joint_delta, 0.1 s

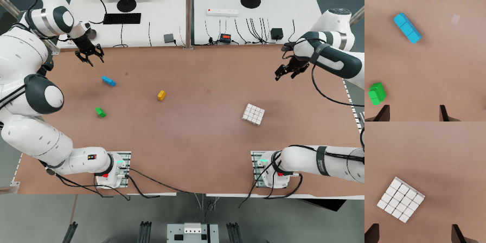R joints -1 -12 0 -128 -1 109 -9, 447 -535 303, -14 -1 -99, 14 -99 -1, 89. L joints 7 16 -2 -92 -3 96 -17, 584 567 306, -20 -7 -98, 39 -92 -1, 65. Camera -46 36 1054, 31 2 -95, -1 -100 -2

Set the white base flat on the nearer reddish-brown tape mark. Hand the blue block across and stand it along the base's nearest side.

R508446508397495558495500 L513544511518473522463499
